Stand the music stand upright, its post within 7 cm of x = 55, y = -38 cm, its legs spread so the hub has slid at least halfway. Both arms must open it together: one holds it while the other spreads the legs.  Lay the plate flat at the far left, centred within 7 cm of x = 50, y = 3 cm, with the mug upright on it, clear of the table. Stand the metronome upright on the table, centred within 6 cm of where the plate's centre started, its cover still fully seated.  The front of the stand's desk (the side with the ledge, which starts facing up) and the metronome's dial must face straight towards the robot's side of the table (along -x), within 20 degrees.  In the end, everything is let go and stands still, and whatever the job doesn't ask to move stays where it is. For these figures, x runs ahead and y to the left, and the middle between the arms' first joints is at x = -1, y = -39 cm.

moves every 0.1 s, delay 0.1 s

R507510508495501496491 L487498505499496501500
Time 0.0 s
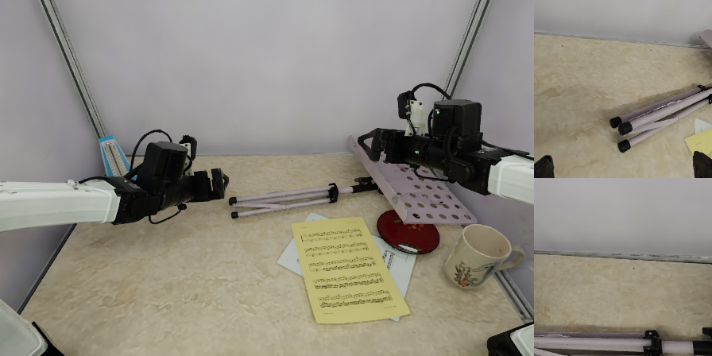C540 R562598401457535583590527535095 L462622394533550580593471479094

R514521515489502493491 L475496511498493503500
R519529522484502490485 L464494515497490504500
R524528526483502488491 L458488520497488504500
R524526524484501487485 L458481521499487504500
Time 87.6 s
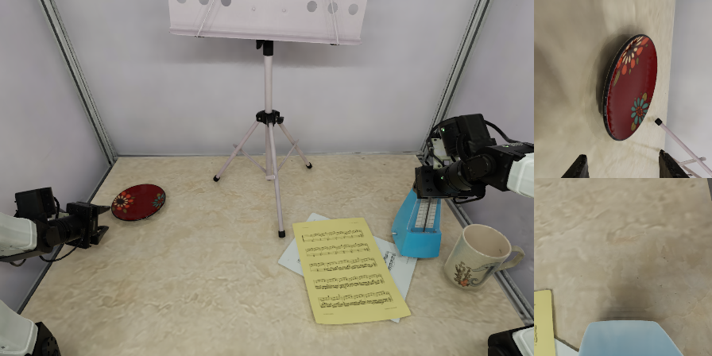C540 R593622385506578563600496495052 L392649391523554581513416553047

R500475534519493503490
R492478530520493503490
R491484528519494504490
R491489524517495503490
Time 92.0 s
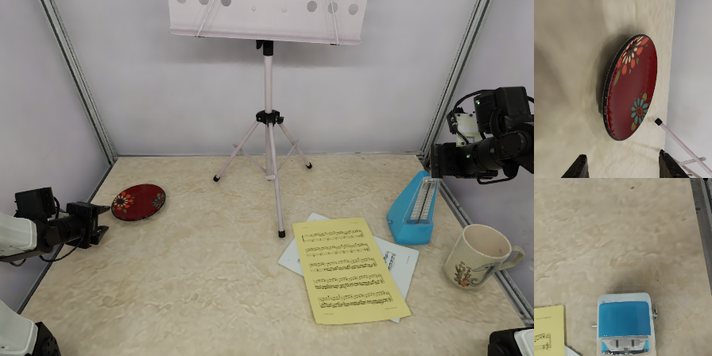C540 R596606384500573569600502498068 L392649391523554581513416553047

R516520451486510500493
R517524450484510500495
R516524453485510499493
R515521458486509499495
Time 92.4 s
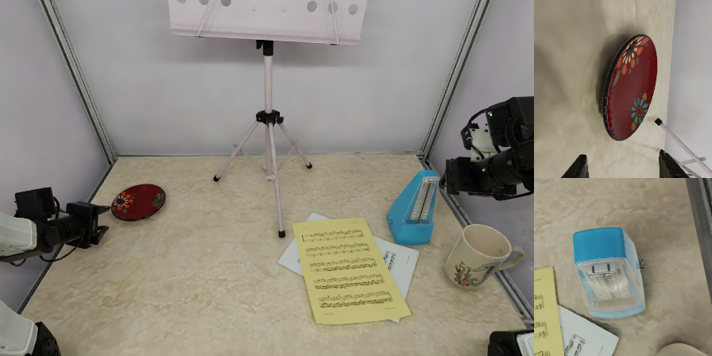C540 R599610371504580560599503490060 L392649391523554581513416553047

R513517464488508499500
R511512474491506499500
R510511478493505499500
R509510481494504498500
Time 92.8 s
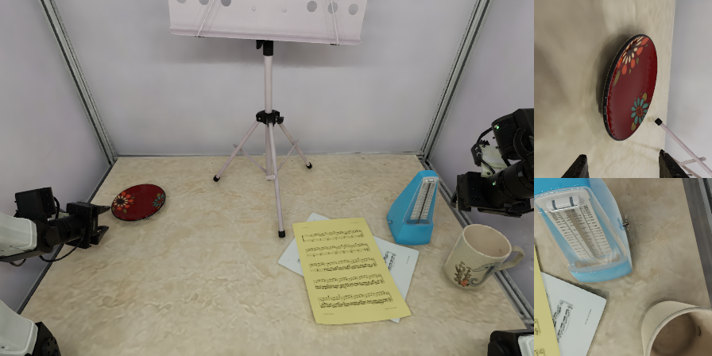C540 R602613362506585552599502484056 L392649391523554581513416553047

R508510481494504498500
R507508483495504498500
R507507485495504499500
R507507485495504499500
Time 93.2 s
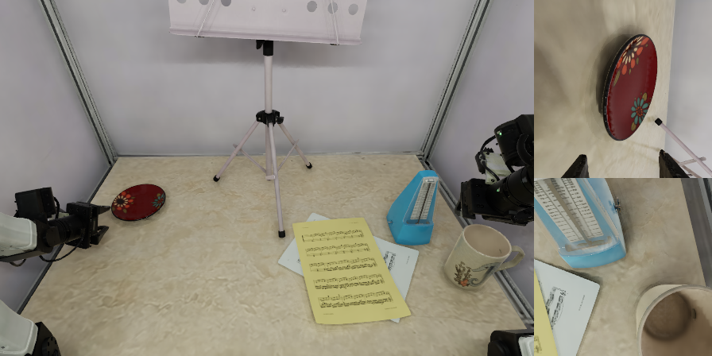C540 R603615358507587548598502482056 L392649391523554581513416553047

R508507486495503498500
R507507486495503498500
R506506488496502498500
R505505491497502498500
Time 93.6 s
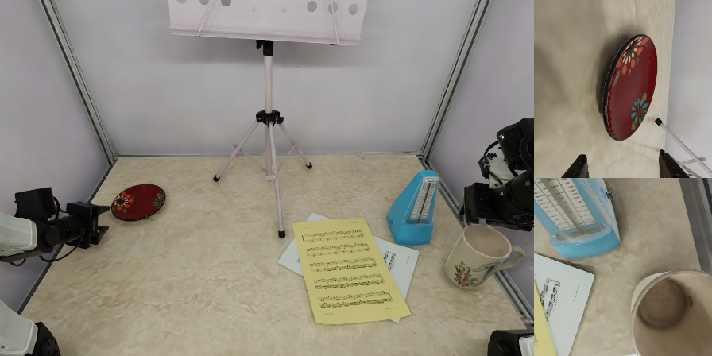C540 R604616355508589545598502480056 L392649391523554581513416553047

R505504493498502498500
R505503495498502498500
R505503495
R505503496
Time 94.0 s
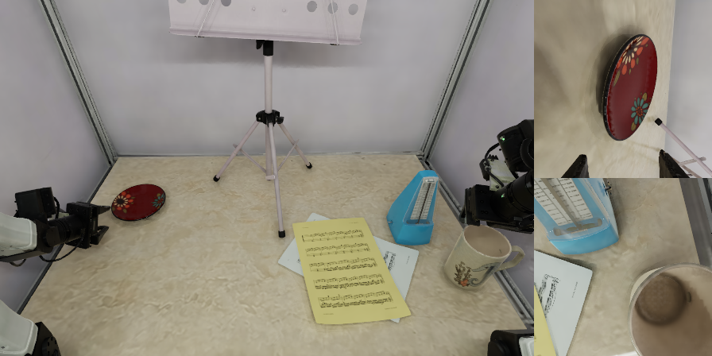C540 R604616354508589545598502479056 L392649391523554581513416553047

R504502496
R503502497
R502501498
hold
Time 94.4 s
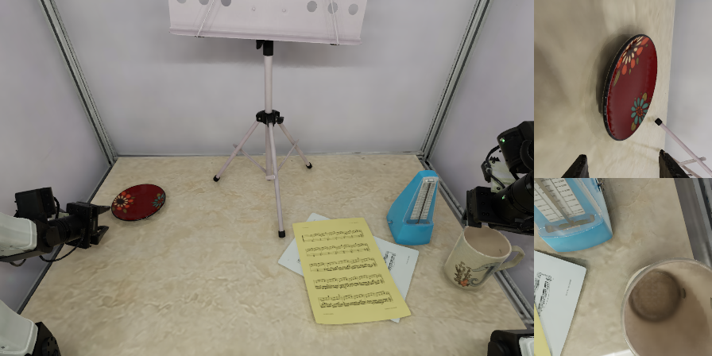C540 R605617353510590543598500478056 L392649391523554581513416553047

hold
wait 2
R500513504
R501526507
R502535510
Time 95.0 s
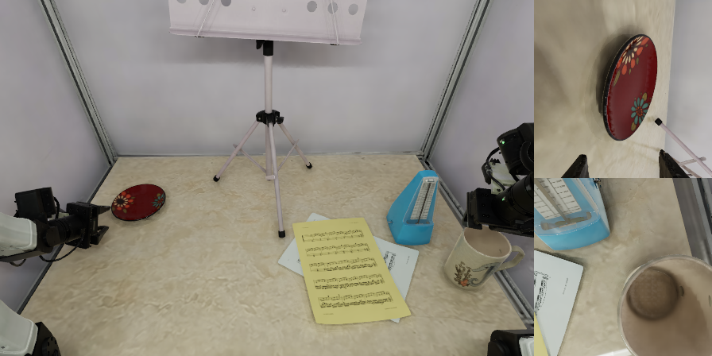C540 R605619353511590542597499478056 L392649391523554581513416553047

R502531515503499501500
R501519519506498501500
R499514522507498501500
R497512522506497501500
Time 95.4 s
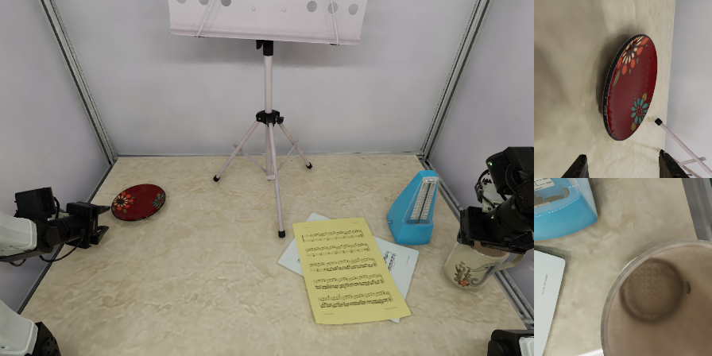C540 R607630352512591539597498475056 L392649391523554581513416553047

R496512520505496501500
R496507517504496501500
R496505515504496501500
R496504514504497501500
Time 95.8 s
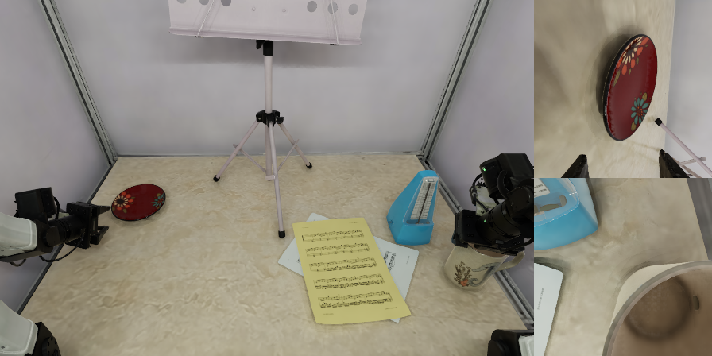C540 R607634355512591540597498475056 L392649391523554581513416553047

R496506513503497501500
R496508512503497501500
R496508513503497501500
R496506512503497501500
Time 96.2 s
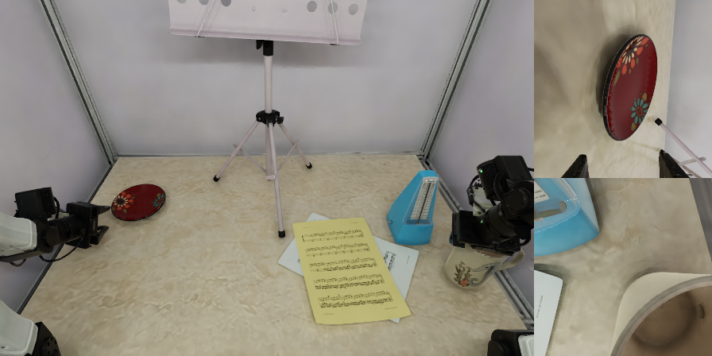C540 R607637357512591541597498475056 L392649391523554581513416553047

R496502511503497501500
R496500510503497501500
R496499509503497501500
R496499508502497501500
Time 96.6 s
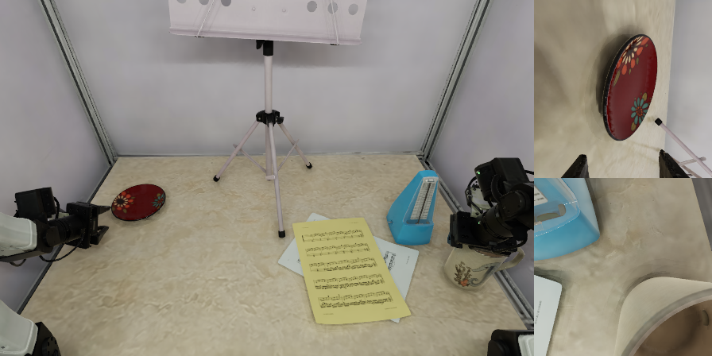C540 R607638358512590541597499475056 L392649391523554581513416553047

R496500507502497501500
R496500506502497501500
R497499505502497501500
R497499503
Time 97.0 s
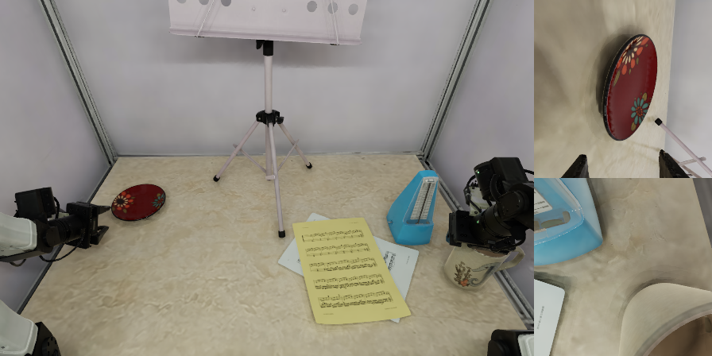C540 R607638359512590542597499476056 L392649391523554581513416553047

R498500501
hold
hold
hold
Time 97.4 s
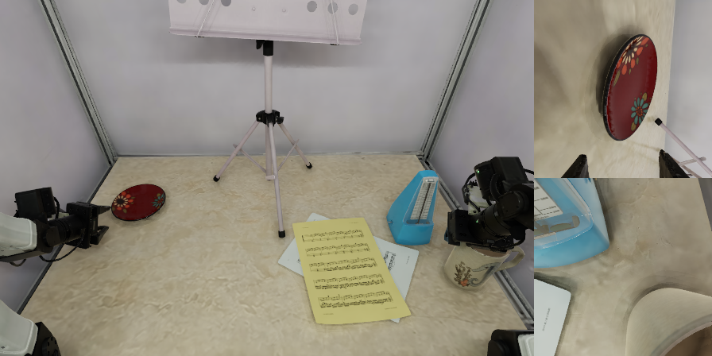C540 R606638360510589544598500478056 L392649391523554581513416553047

hold
hold
R500500499499501500460
R500500499499500500460
R500499499499500500460
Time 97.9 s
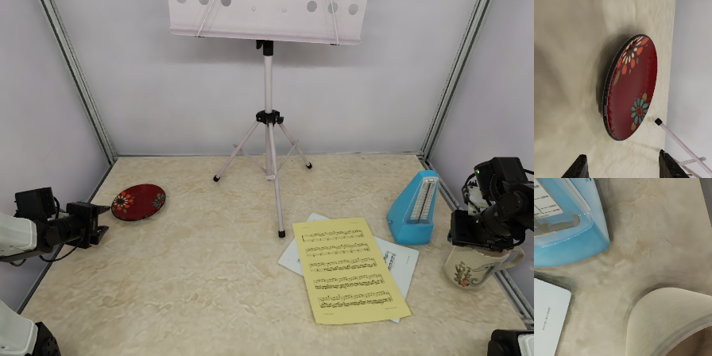C540 R606638360510589544598500478029 L392649391523554581513416553047

R500500499499500500483
R500500499499501500491
R501500499499501500492
R501500499499501500492
